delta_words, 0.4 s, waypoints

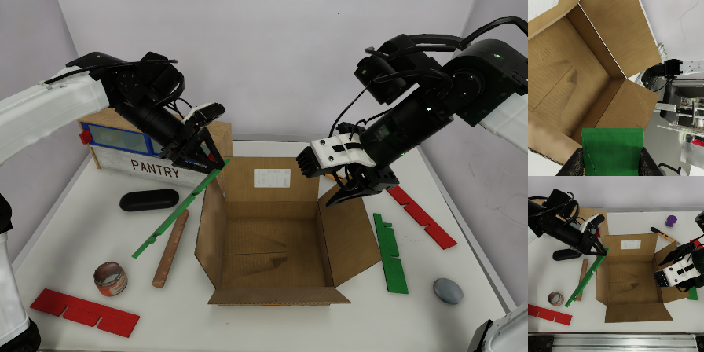R 103 347 363, -57 82 8, 36 33 -87, 51. L -87 398 468, 76 63 -17, 49 -71 -50, 43. Camera 678, 1 67 74, 100 -2 0

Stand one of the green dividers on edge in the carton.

R left 78 up 3 near 32 tipaway 13 ccw 8 tipright 7 close 1 L right 69 up 10 near 48 tipnear 15 cw 8 tipright 5 close 10
